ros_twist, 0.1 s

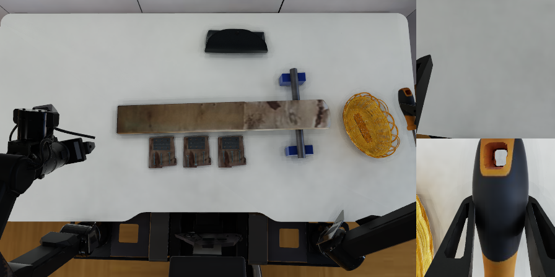R 367 -520 50, 49 33 -80, 18 -94 -27, 33. L 221 328 121, 25 5 -97, 21 -98 0, 94. Camera 151 2 840, 14 1 -99, 3 -100 0

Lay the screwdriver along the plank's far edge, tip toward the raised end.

right_twist: {linear: {x: -0.001, y: -0.001, z: -0.016}, angular: {x: 0.02, y: 0.02, z: 0.00}}
right_gripper: {position: 0.020}
left_twist: {linear: {x: 0.000, y: 0.000, z: 0.000}, angular: {x: 0.00, y: 0.00, z: 0.00}}
left_gripper: {position: 0.095}
